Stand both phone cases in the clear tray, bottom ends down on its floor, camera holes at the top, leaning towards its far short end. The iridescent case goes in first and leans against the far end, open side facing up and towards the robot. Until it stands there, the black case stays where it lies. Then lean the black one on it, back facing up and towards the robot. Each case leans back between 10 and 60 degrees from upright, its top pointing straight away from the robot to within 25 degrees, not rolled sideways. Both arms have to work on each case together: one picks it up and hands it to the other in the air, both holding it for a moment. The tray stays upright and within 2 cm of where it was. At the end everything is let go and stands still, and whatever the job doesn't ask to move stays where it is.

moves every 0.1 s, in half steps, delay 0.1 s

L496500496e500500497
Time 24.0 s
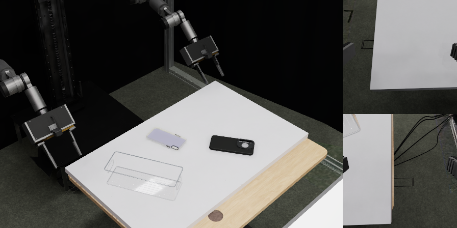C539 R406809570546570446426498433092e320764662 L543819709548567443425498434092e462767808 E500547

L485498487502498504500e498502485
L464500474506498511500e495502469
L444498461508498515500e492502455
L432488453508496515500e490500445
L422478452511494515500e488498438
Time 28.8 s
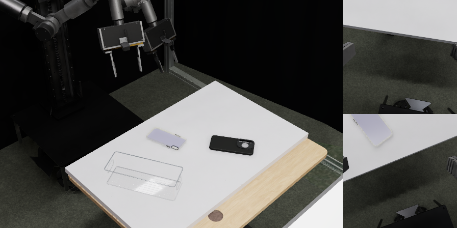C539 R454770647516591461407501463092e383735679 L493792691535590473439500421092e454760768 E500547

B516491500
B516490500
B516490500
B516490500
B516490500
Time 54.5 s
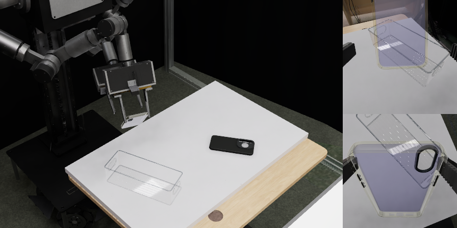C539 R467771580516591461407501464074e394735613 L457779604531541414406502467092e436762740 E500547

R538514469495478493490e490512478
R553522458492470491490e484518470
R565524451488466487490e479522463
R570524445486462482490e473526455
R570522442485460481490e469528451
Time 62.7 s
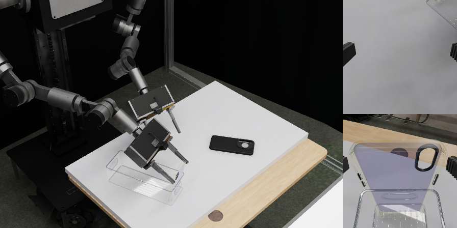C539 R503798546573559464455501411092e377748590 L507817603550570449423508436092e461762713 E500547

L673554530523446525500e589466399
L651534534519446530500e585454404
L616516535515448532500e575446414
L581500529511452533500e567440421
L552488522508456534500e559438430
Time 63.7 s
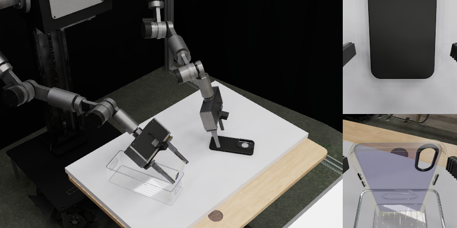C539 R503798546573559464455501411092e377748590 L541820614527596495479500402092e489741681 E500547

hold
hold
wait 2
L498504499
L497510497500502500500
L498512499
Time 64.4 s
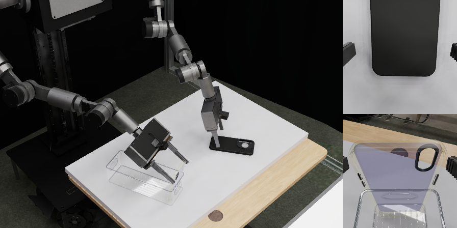C539 R503798546573559464455501411092e377748590 L541822615526597496479501402092e490740680 E500547

L501512498
L501510498
L500508500
L500508500
L500510500
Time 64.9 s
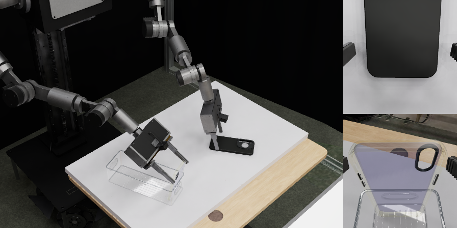C539 R503798546573559464455501411092e377748590 L540825614525597495479501402092e490740680 E500547

L500510500
L501508498
L501506498
L500508500
L500508500
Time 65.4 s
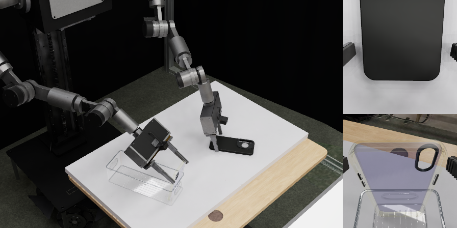C539 R503798546573559464455501411092e377748590 L540827614525597495479501402092e490740680 E500547

L500508500
L500508500
L500508500
hold
hold
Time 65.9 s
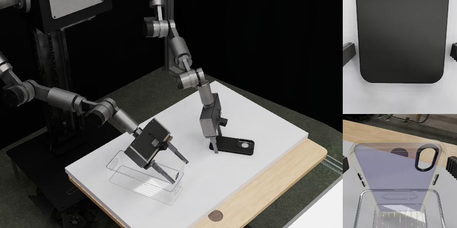C539 R503798546573559464455501411092e376749591 L540828614525597495479501402092e490739679 E500547

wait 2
R484480510
R467460519500502500500
R458454527506514505500
R451460534513524512500
R454462537514526515500
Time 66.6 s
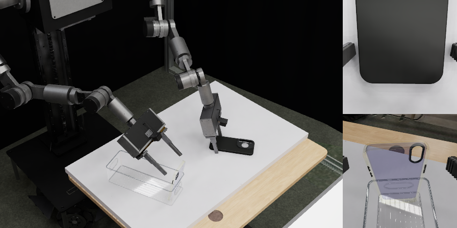C539 R493788552565565460445503417092e376750596 L540828614525597495479501402092e491739679 E500547

R463460539515528513500
R463462539517528515500
R463460539514528515500
R464460538515528513500
R463460539515528513500
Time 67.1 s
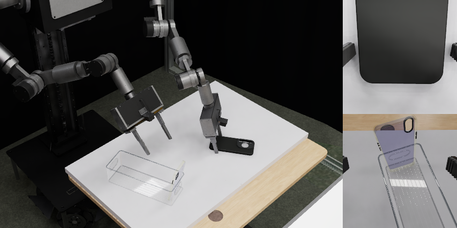C539 R483780562545578456426505433092e384746604 L540828614525597495479501402092e491739679 E500547

R464460538515528513500
R466460539515526513500
R464462538514526515500
R464462538514526515500
R468464533514524512500
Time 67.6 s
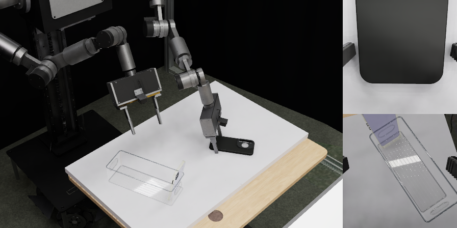C539 R473770572523588458411502455092e394735609 L540828614525597495479501402092e491739679 E500547

R473468527511520509500
R487484515506510505500
R499496504
hold
hold
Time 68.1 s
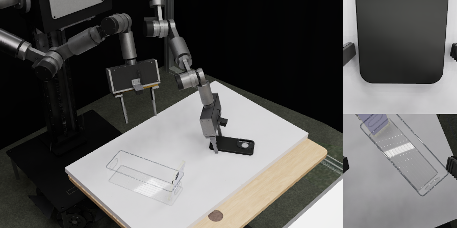C539 R470766575516591461407500463092e398729610 L540828614525597495479501402092e490739680 E500547

hold
L500500500498500499460
L502500501498500499460
L500500500500500500460
L500500500500500500460
L500500500500500500460
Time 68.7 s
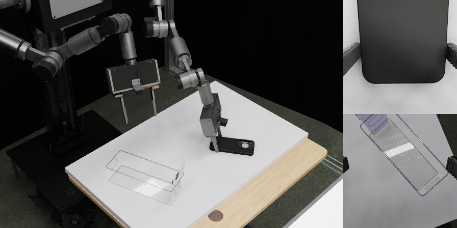C539 R470766575516591461407500463092e398729610 L540828614526597495479500402078e489741680 E500547

L501498498500500500460
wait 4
L500484500498500490490
L500468500496500483490
L481464497496500475490
L470460492494500468490
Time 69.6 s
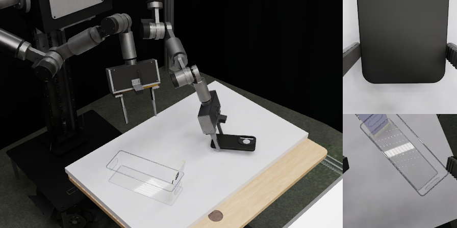C539 R470766575516591461407500463092e398729610 L539821613540591491479500402078e483746684 E500547

L457464491494502468490
L457464489494500468490
L461470490494500473490
L465472491494502476490
L483486495498500487490
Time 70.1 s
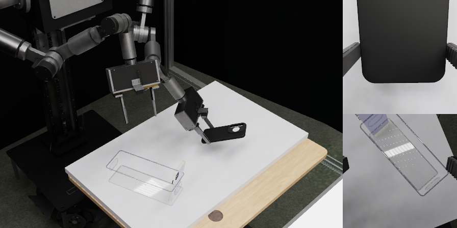C539 R470766575516591461407500463092e398729610 L530813610561578486478500402078e471752689 E500547

L494498500
hold
hold
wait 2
L494498489498508496490e498506509
L471492466495528490490e489520528
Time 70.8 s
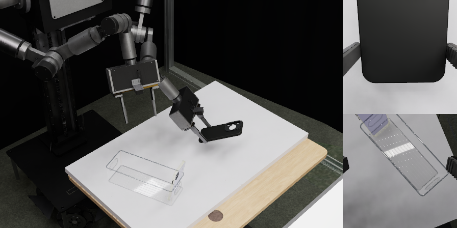C539 R470766575516591461407500463092e398729610 L528812608563576482473499404078e468755693 E500547

L431486439492554482490e479534551
L380478424490570478490e472542571
L324468425486582477490e463542585
L282454439480584480490e458538593
L272450465482576484490e457530588
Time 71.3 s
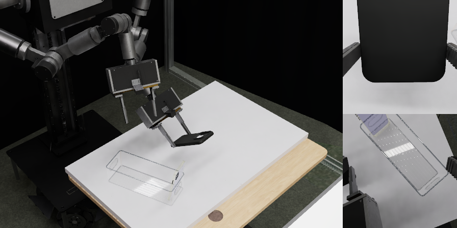C539 R470766575516591461407500463092e398729610 L493803590550560437422499438078e462762706 E500547

L304450487484560488490e465518570
L375464499488536495490e479510545
L452486503496514499490e493504520
L493498502
hold
